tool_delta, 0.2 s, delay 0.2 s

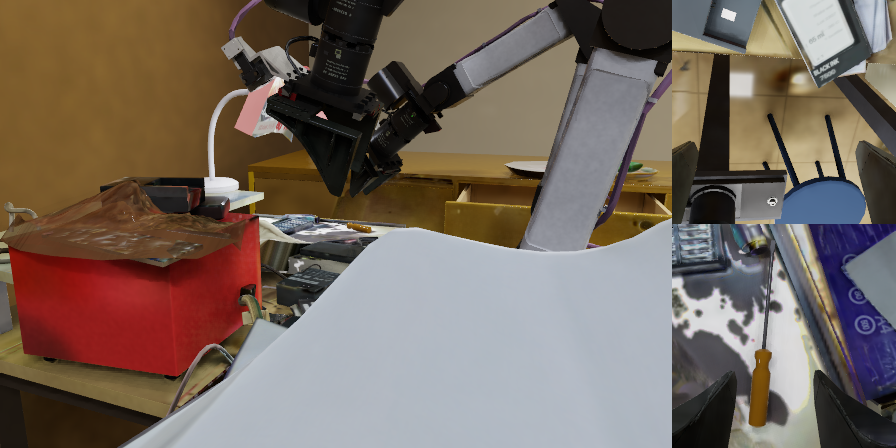R 46 195 1079, -62 63 47, 63 4 78, 41. L 7 97 646, -27 93 24, 27 -17 95, 86. Camera 321, 0 24 97, 100 0 0

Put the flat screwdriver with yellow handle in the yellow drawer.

R495477505495504507499 L500500500500500500501
